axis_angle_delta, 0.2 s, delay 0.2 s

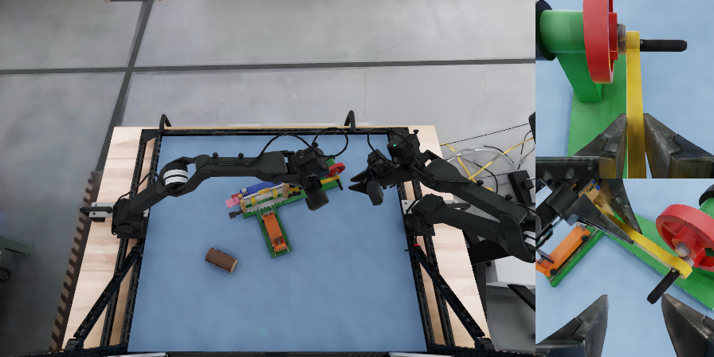R 95 -243 135, 3 82 -58, 84 -33 -43, 35. L 116 -141 95, 19 -57 -80, -94 -33 1, 10. Camera -301 10 1031, 42 1 -91, 0 -100 -1

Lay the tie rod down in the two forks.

right position: 0.5 0.3 -0.8; rotation: -0.41 0.60 -0.69 14.2; gripper: 2.6
left position: 0.0 0.0 0.0; rotation: 0.73 0.29 0.62 0.1; gripper: 0.5
